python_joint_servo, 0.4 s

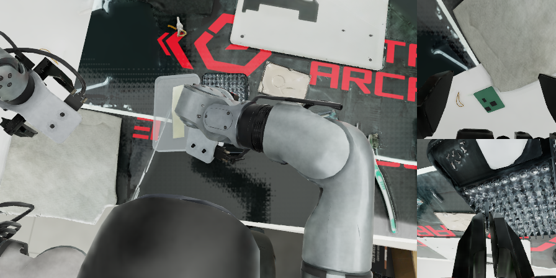R joints -116 -18 108 10 -1 12 73, 304 -16 68, 28 -29 -91, 35 92 -18, 3. L joints -91 101 -79 -3 -11 -16 -85, 232 276 137, -1 0 -100, -88 48 1, 81. Camera 106 -5 692, 22 4 -98, 17 -99 0
right.servo_j([-2.023, -0.318, 1.879, 0.177, -0.023, 0.216, 1.273])
right.gripper.move(0.003)
left.servo_j([-1.596, 1.771, -1.377, -0.054, -0.187, -0.282, -1.490])
left.gripper.move(0.081)

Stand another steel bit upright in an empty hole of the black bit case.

right.servo_j([-2.013, -0.315, 1.887, 0.177, -0.017, 0.220, 1.272])
right.gripper.move(0.000)
